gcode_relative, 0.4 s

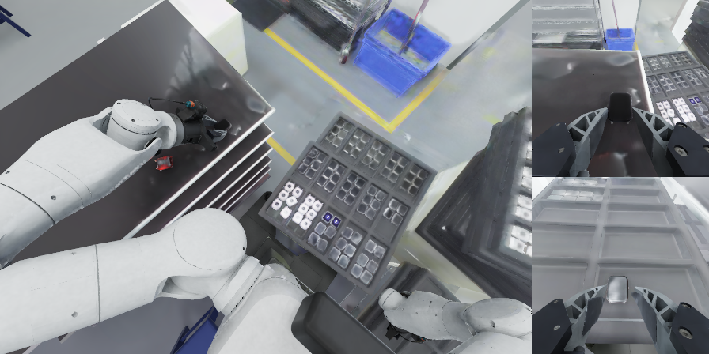R 158 -493 -19, -13 -64 -76, -99 16 3, 43. L 229 440 366, 64 -9 -76, -14 -99 0, 35. Camera 93 144 939, 19 16 -97, 65 -76 0

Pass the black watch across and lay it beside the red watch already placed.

T1 G91 G1 X15.3 Y47.3 Z57.5 A5.6 B-5.2 C-14.0 S53.7
T2 G91 G1 X32.7 Y-41.0 Z26.7 A5.6 B3.1 C-8.4 S0.0
